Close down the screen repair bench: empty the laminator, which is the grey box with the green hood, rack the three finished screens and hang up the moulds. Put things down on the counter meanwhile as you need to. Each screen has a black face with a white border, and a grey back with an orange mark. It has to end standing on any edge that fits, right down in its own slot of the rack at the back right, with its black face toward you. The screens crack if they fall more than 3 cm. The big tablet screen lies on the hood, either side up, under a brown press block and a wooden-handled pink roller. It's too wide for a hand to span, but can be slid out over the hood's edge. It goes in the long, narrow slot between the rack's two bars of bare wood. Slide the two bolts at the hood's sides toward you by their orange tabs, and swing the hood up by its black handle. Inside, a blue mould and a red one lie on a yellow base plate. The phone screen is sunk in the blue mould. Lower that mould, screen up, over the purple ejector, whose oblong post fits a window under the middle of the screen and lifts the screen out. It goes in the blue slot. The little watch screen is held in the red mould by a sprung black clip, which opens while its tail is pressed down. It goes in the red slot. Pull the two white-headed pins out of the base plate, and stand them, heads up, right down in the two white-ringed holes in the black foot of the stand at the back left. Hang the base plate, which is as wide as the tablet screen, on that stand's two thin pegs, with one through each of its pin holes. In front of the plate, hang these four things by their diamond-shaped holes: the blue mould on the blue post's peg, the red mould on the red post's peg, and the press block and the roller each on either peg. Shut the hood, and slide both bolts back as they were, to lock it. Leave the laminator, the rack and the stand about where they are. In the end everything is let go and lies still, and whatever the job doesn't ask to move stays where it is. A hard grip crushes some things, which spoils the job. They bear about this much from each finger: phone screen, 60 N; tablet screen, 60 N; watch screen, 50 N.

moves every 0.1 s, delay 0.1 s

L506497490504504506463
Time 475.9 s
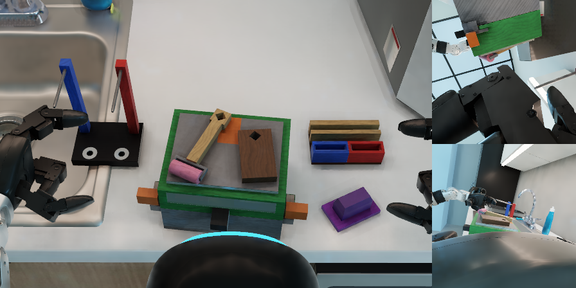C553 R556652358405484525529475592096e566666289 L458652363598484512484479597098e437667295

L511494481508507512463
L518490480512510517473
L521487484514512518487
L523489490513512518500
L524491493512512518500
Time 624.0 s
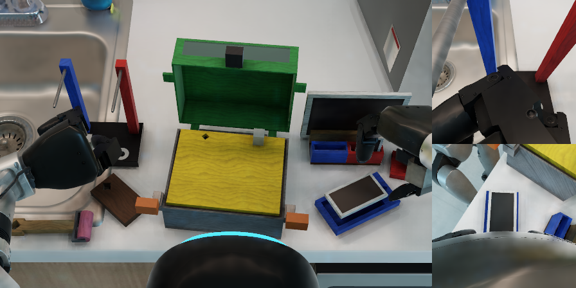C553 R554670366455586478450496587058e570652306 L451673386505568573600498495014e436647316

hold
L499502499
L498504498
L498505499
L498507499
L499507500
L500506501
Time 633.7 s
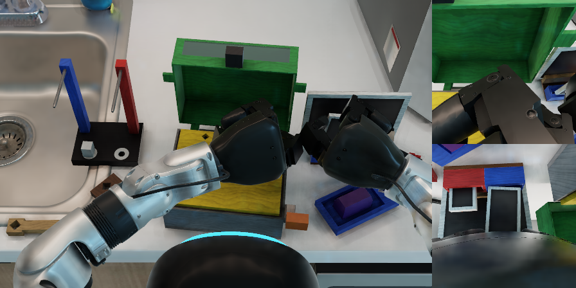C553 R542662382496552585400494499040e569652307 L513663380507570571599501489031e453651325

R499495500 L502491501
R499495500 L502493501
R499496500 L502494500
R498497500 L501495500
R498499500 L501497500
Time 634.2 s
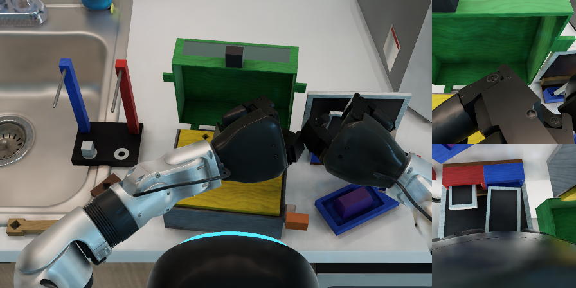C553 R543661382496551586400492499040e569651307 L513662380507569572599500489031e453651325

L501498500
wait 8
R499502500500501501490
R499504500
R499507501
R500509501
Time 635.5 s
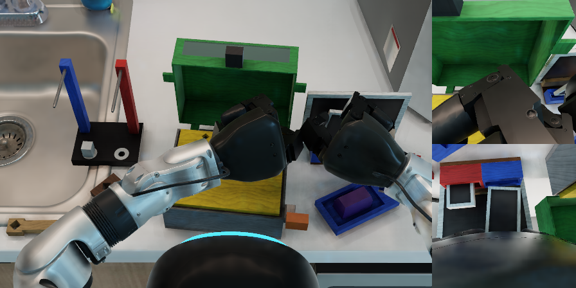C553 R542660382495550586400491500040e569652307 L512661380507568573600501490031e453650325

R501509501
R502508501 L502499499
R504509502499501497490 L502499499
R503510501499501494490 L503499499
R501511500499502492490 L502499499
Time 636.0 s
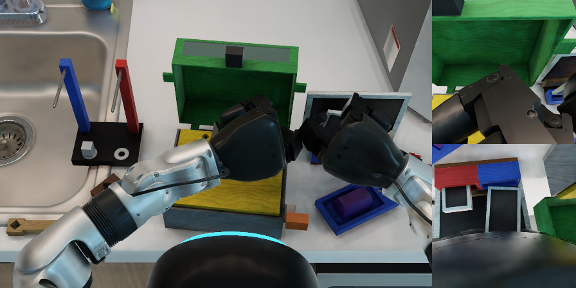C553 R542662383493549587401489499040e568652308 L512662380506568573600501490031e453650325

R500510500499502491490
R499510499499501492490e504493501
R499509499498500494490e503493501 L502499499
R499509498497500497490 L502499499
R500508498497501499490 L499502500
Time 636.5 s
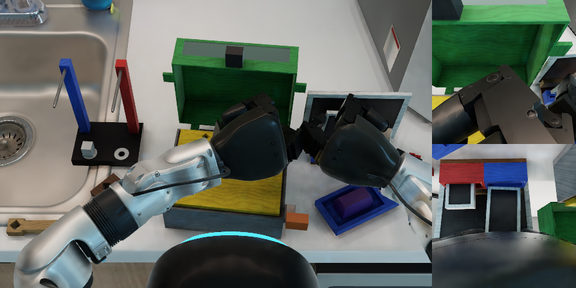C553 R542662384499548588400498500040e569651309 L513661380508568573599500490031e453650325

R500508498 L499503500
R500508498 L499503500
R500508498 L499503499
R500508498 L499503500
R500508498 L499502500
R500508498 L499503500
R500508498 L499503499
R500508498 L499503500
R500508498 L500503499
R500508498 L499503500
R500504498 L499503500
R500499498 L499503499
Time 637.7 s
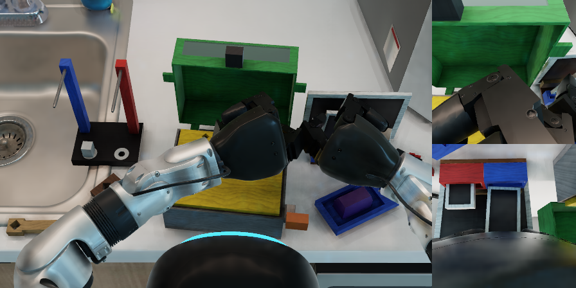C553 R542662384499548588400498500040e569650309 L513661380508568573599500490031e453650325

R500495498 L499503500
R499491498 L499503500
R499492497500500505490 L499503500
R500493497501499510490 L498503500
R500493498502499510490 L498503501
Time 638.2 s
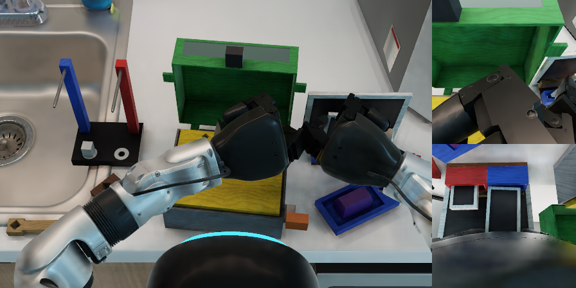C553 R543662383500552585400498501040e570649308 L514660380509567574599499488031e454650325

R499493499502499506490 L497505501
R498494499502499503490 L495507502498498502500
R498494500502499502490 L495507502498498502500
R498494500502499502490 L495507502498498502500
R498494500502499502490 L495507502498498502500
R498494500502499502490 L495507502498498502500
R498494500502499502490 L495507502498498502500
R498494500502499502490 L495507502499498502500
R498494500502499502490 L495507502499498502500
R498494500502499502490 L495507502498498502500
R498494500502499502490 L495508502498498502500
R498494500502499502490 L495508502498498503500
R497493500503499503490 L495507502498498503500
R497492499504499503490 L495508502498497503500
